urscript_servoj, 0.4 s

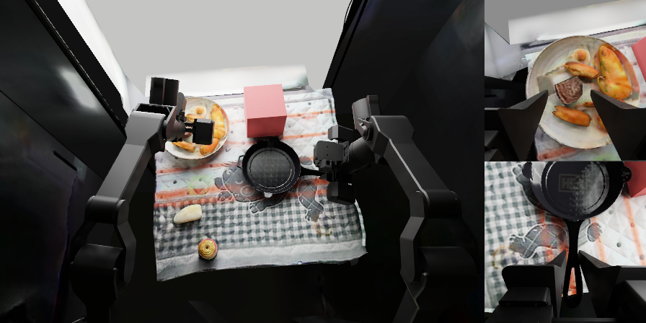R joints -5 125 96 -59 -22 -83, 426 -224 34, 7 36 -93, 98 -20 -1, 17. L joints -12 139 120 -41 0 -1, 576 126 48, 49 -10 -87, -20 -98 0, 68. Camera 150 -5 765, 41 -2 -91, -8 -100 -1
servoj([-0.0848, 2.1731, 1.6779, -1.0351, -0.3778, -1.4476]) # right
rq_move(205) # right
servoj([-0.2100, 2.4299, 2.0976, -0.7198, -0.0058, -0.0111]) # left
rq_move(54) # left

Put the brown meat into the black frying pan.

rq_move(255) # right
servoj([-0.2092, 2.4609, 2.0852, -0.6712, -0.0004, -0.0083]) # left
rq_move(55) # left
